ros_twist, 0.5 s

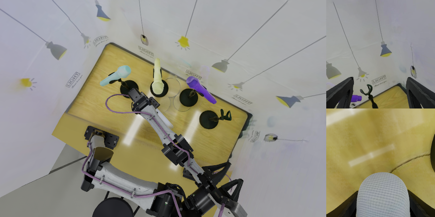R 270 92 20, 15 -9 -98, 89 -42 18, 50. L 132 -253 429, 85 -53 -1, -52 -82 -22, 63. Camera 205 -8 856, 9 4 -99, 35 -94 0

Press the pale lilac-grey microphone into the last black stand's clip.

right_twist: {linear: {x: 0.001, y: -0.002, z: 0.020}, angular: {x: 0.01, y: 0.00, z: 0.00}}
right_gripper: {position: 0.010}
left_twist: {linear: {x: -0.030, y: 0.020, z: 0.000}, angular: {x: 0.00, y: 0.01, z: 0.00}}
left_gripper: {position: 0.062}
